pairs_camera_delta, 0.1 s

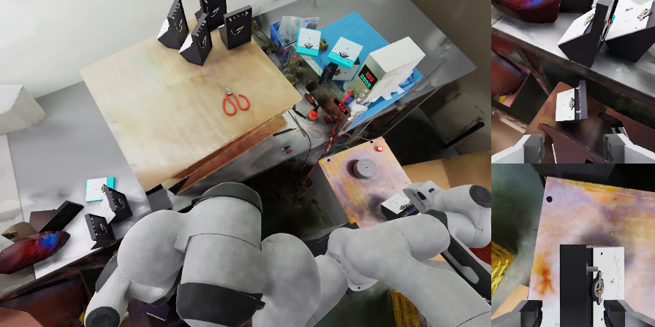R 661 185 962, -1 33 94, -52 -81 28, 47. L -411 368 812, -34 7 94, 58 -77 27, 46. Camera 1014, 0 -33 -94

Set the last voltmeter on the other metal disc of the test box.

R: position x=+4 y=-13 z=-30 rotation rx=-0.1 ry=-0.2 rz=-0.5 | L: position x=+0 y=+0 z=+0 grip=+1
